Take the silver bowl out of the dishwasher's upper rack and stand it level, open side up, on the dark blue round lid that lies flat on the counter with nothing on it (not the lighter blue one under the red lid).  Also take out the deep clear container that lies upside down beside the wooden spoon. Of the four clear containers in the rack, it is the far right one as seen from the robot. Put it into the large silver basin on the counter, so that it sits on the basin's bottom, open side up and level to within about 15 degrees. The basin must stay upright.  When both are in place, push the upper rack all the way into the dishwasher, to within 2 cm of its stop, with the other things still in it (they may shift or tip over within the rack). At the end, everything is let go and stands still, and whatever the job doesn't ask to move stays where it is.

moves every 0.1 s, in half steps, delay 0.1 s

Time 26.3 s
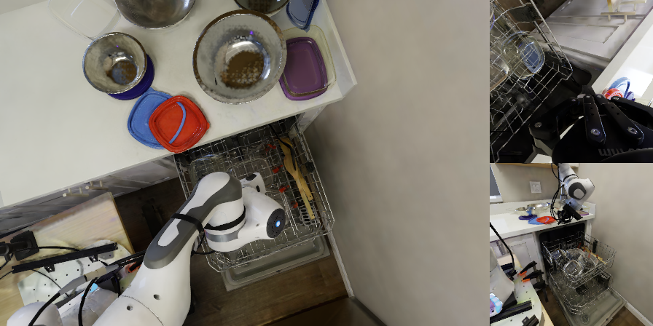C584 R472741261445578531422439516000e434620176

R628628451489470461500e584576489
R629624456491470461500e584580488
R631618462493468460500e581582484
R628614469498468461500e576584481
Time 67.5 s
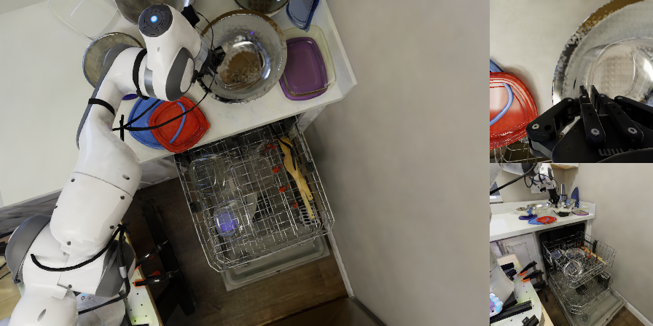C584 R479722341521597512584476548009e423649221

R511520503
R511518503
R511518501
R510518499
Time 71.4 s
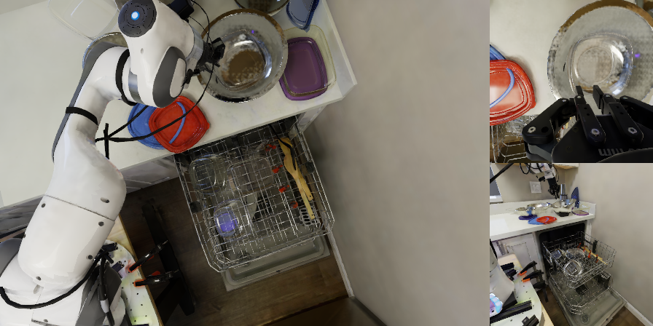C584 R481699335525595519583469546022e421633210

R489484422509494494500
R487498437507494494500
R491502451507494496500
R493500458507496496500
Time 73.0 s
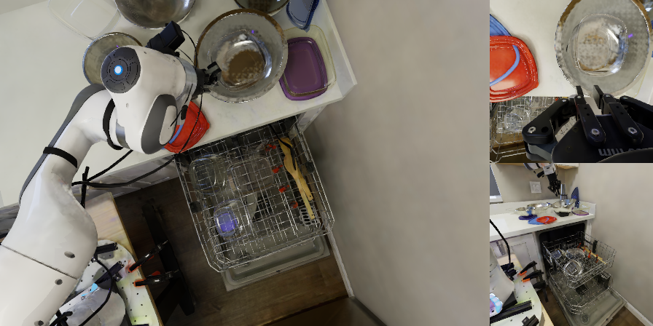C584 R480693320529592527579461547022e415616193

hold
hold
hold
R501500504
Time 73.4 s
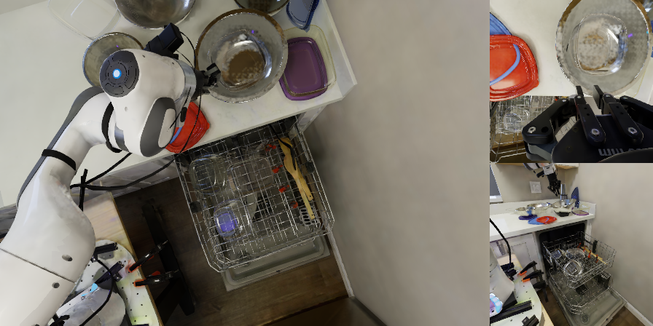C584 R480693319529592527579461547022e414616192

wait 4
R506504500e505504505
R520518490497500503500e512508505
R542540472494500508500e522512506
R569570450491500513500e535520507
R596598426486502518500e550526507
R615622404485502523500e562534506
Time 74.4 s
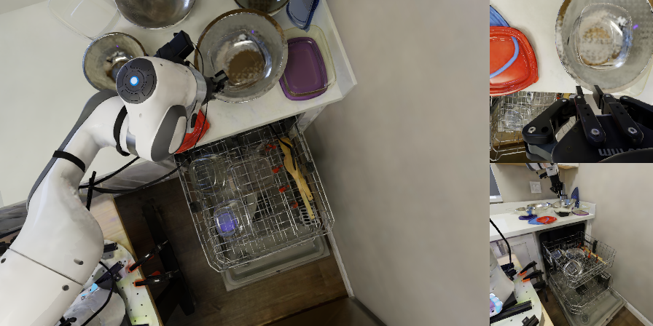C584 R486697314526593525581465548022e417617192

R624640385486500526500e571542503
R627654366488500530500e579546499
R628664347491500534500e583552494
R624670331495500535500e588556488
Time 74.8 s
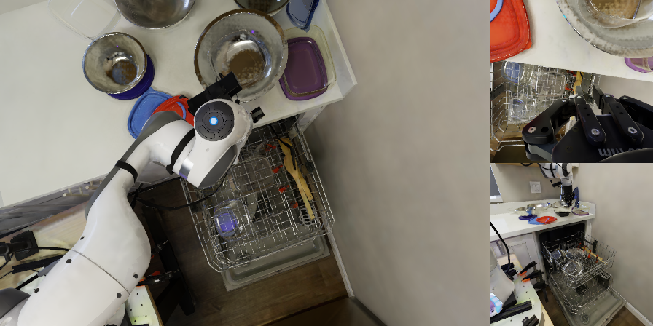C584 R505717296513597520585479548022e426621191

R616674317497500536500e590562482
R605676306501500535500e590566473
R592674297507502533500e588568466
R576672293510502530500e584570458
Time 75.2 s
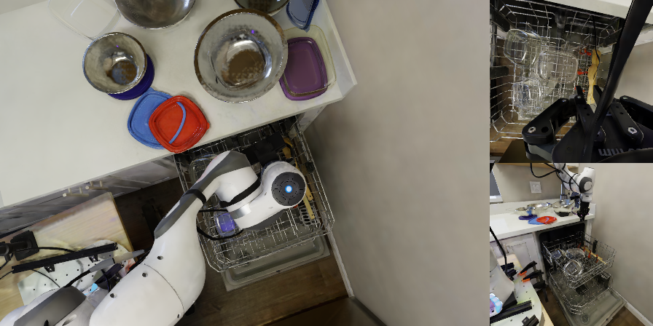C584 R524742266497598520588493547022e439629186

R561666291514504527500e581572453
R546658290515504523500e575572448
R532648297516506521500e568572446
R519638304517506516500e559570444
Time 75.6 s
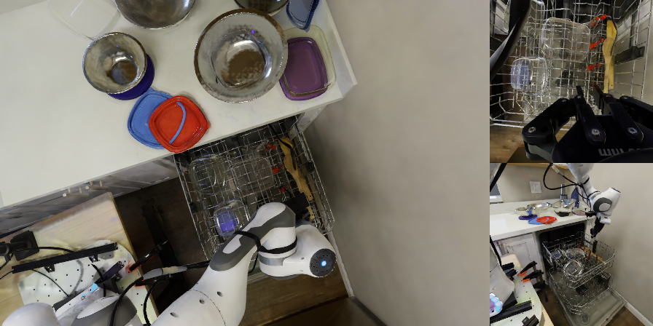C584 R535766232486595528591501542022e451638178

R506626318518506512500e551566445
R498614333517506510500e543562447
R490600351514506506500e537558453
R486586373512504505500e530552459
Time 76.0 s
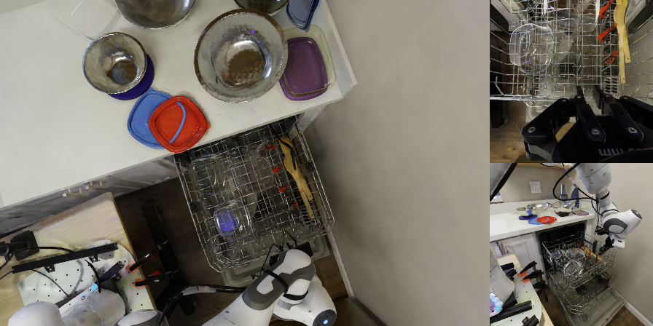C584 R538785202484591538593501537022e459647169

R485570398511504503500e524544466
R484554426509502504500e518536474
R488536456505500503500e513526486
R491520482e507518496
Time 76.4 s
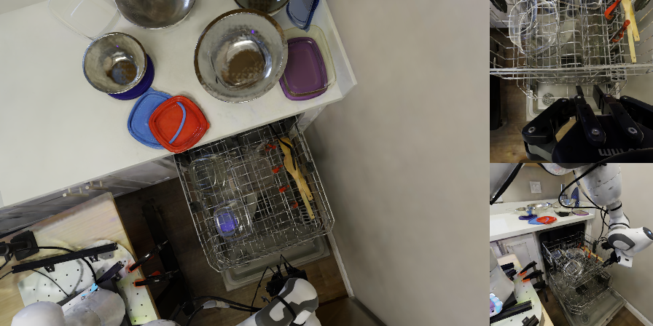C584 R536796184486589543595499532022e462652162

R494508500501496504500
R496504507501496504500
R496504507501496504500
R496504507501496504500
R496504507501494504500
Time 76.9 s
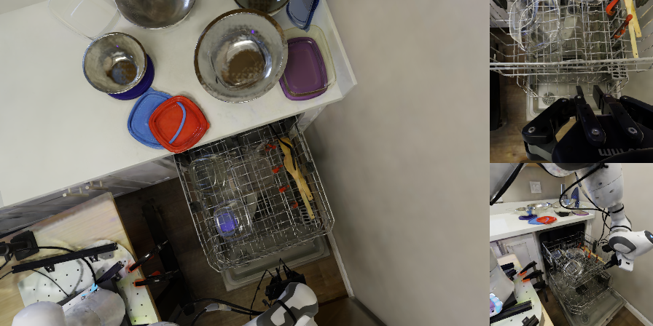C584 R536797182486589544595499532022e462653161

R498504507
R501504504
R502506499
R501506496
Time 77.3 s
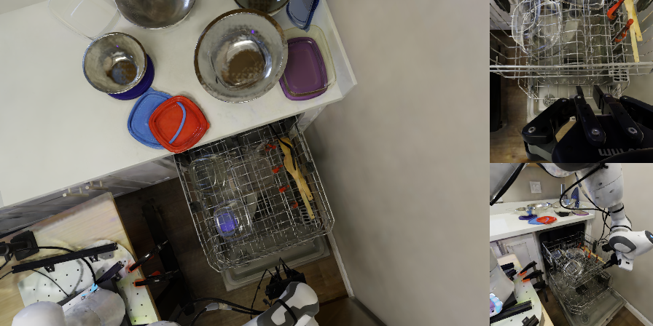C584 R535797184484588545594499534022e462654161

R500506494
R498502494
R499500496
hold
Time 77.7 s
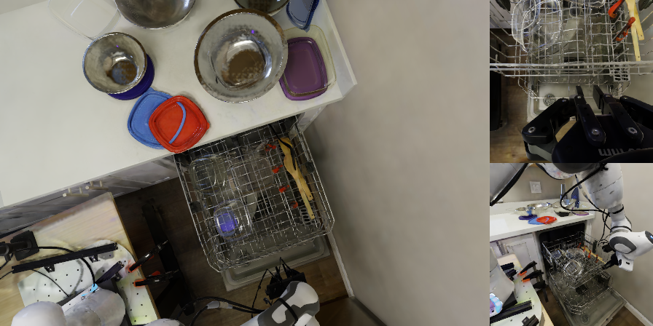C584 R535798183484588545594500534022e463655162

hold
hold
hold
R496526507
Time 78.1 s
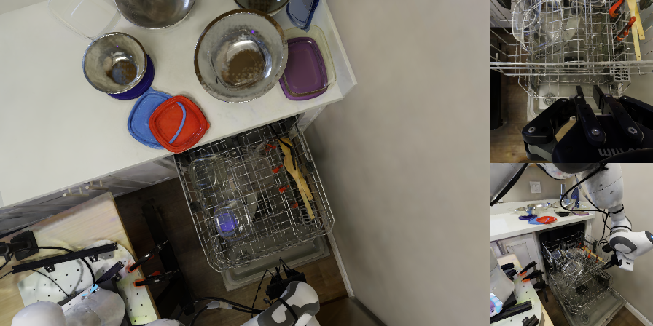C584 R535798183484588544594500535022e463655162

R493554512
R488570526
R490578538
R493560552
R496540561500504494500
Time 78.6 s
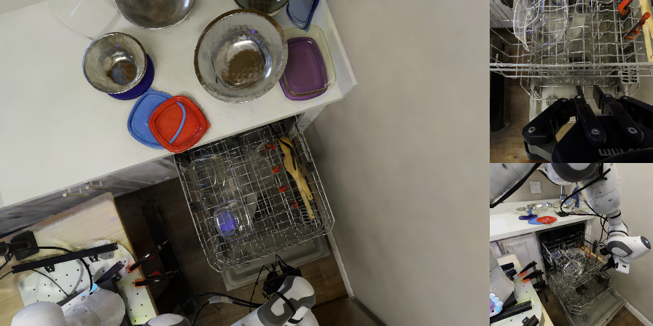C584 R532806186481588544593503536022e464659163

R494518570502506493500
R493506574503506495500
R483500581505508496500
R474500588506508498500
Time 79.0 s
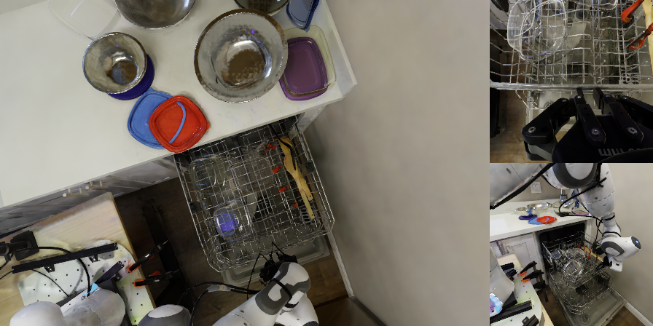C584 R530809195481588544593501538022e465662166

R473498582506508500500
R468496594509508502500
R465494601509508502500
R465494601509508502500
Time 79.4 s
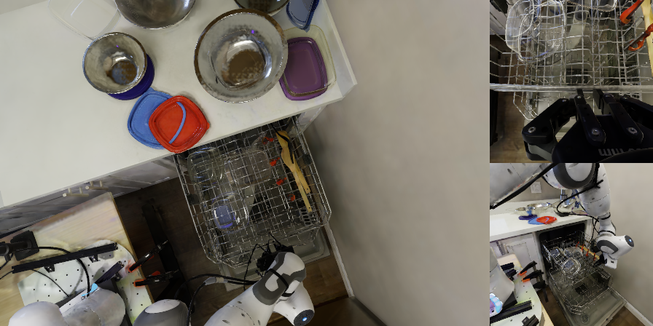C584 R527810204480587546593501537022e464662169

R463494608511508501500
R460494611511508503500
R458494613511508503500
R468494588509508502500
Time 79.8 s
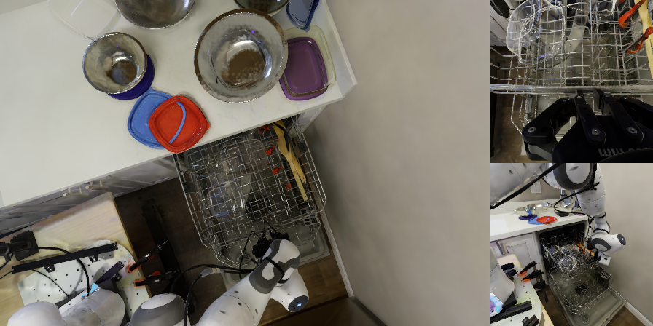C584 R523810217479584550593501537022e464662172

R468494588509508502500
R467494590509508502500
R465494599509508504500
R470494581507508502500
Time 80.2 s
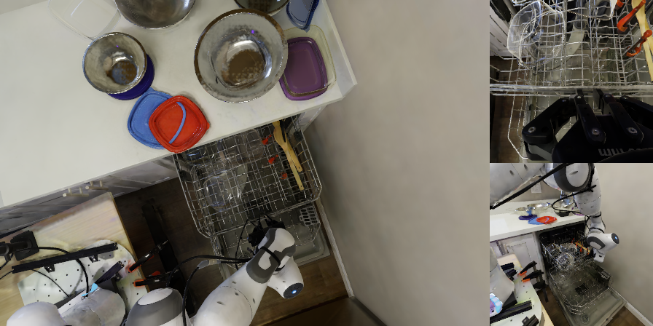C584 R519810228478582553593500537022e463663175

R468494588507508502500
R466494594509508504500
R462494604509508504500
R469494585509508504500
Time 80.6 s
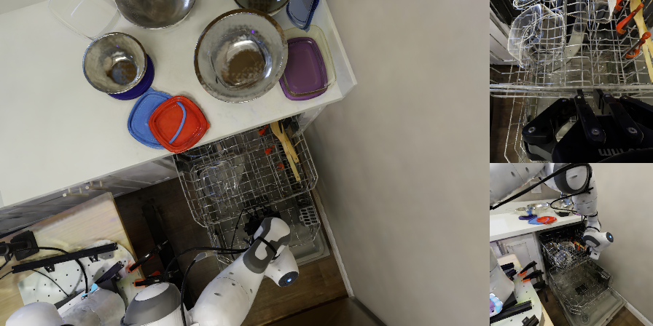C584 R515810238478580556593500537022e463664178

R468492589509506504500
R468492596509508504500
R468492604509508504500
R474492588509508504500
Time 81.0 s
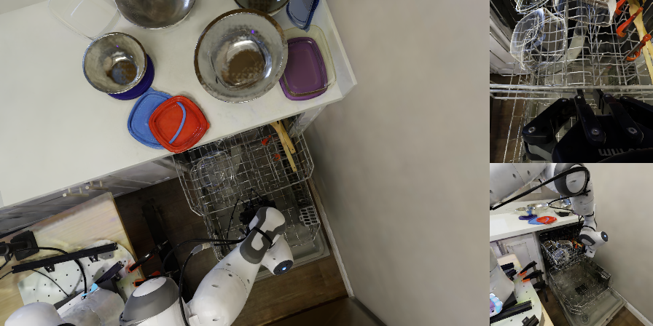C584 R510810249477578559593500537022e462665181

R472492595509506504500
R471492599510508506500
R469494608512508505500
R475494590509508504500
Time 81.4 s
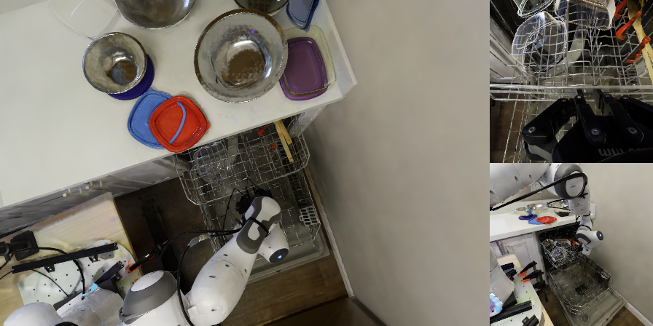C584 R506810259475575561593500537022e462667184

R474494594509508504500
R473494599509508504500
R469494606510508506500
R476494587509508504500
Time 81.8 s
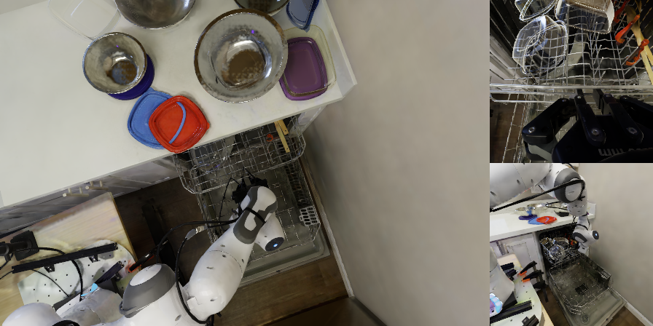C584 R502810270474572564593500537022e461670187

R474494594509508504500
R473494599509508504500
R469494606510510506500
R467494615510510506500
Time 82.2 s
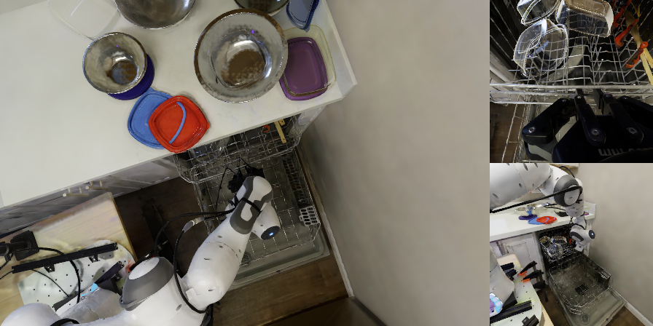C584 R498810281473569567593500538022e460674191

R465496622512508507500
R467496608510508506500
R469496608510508506500
R472496603510510506500
